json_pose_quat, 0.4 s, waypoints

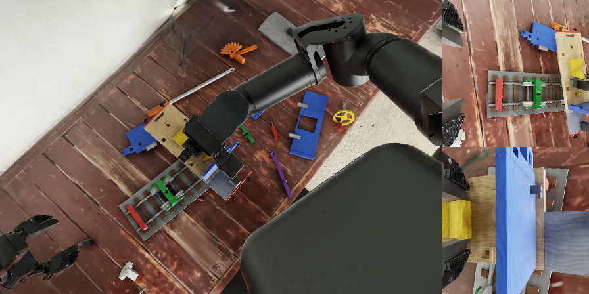R 405 -80 80, 25 1 -97, 0 100 1, 52. L 457 311 208, 2 -54 -84, -99 11 -9, 69. Camera 180 48 953, 18 -20 -96, -75 -66 0
{"right": {"position": [0.405, -0.080, 0.080], "rotation": [0.124, 0.001, 0.992, 0.003], "gripper": 0.052}, "left": {"position": [0.457, 0.311, 0.208], "rotation": [0.178, 0.632, -0.723, 0.217], "gripper": 0.069}}

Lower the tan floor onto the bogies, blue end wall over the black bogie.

{"right": {"position": [0.404, -0.066, 0.081], "rotation": [0.122, -0.143, 0.982, 0.019], "gripper": 0.011}, "left": {"rotation": [0.177, 0.631, -0.723, 0.217], "gripper": 0.070}}
